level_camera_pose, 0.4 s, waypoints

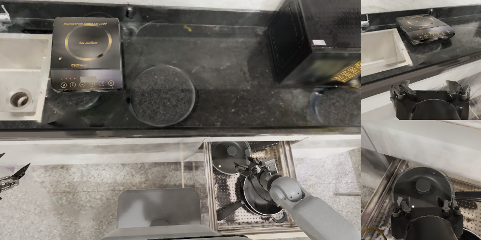R 371 1027 176, -21 85 49, 92 0 38, 65. L -445 753 121, 29 61 74, 94 -3 -34, 88. Camera 846, 8 94 33, 100 -9 0
R593757294479585549592500538065 L389688280529561574594497466088

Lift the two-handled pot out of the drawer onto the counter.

R577768279475591534586505551066
